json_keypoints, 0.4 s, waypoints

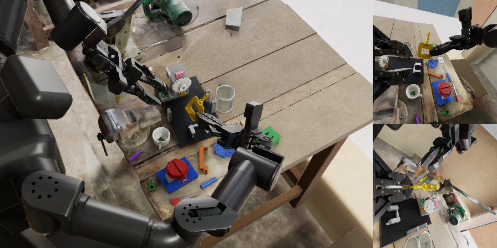R 488 -60 188, -24 93 -29, 86 7 -50, 4. L 406 42 227, 55 -43 -71, -78 4 -63, 31. Camera 103 -640 1211, 27 47 -84, 87 -49 0
{"right": {"points": [517.0, -171.0, 222.1, 477.3, -60.6, 193.8, 498.1, -58.8, 181.9]}, "left": {"points": [339.0, 94.0, 312.2, 385.6, 43.3, 210.7, 425.4, 41.2, 243.0]}}

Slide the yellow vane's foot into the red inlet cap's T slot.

{"right": {"points": [467.2, -173.6, 199.4, 433.8, -65.5, 158.2, 452.5, -64.1, 151.5]}, "left": {"points": [339.3, 94.1, 310.7, 385.2, 43.4, 208.7, 425.7, 41.3, 241.2]}}
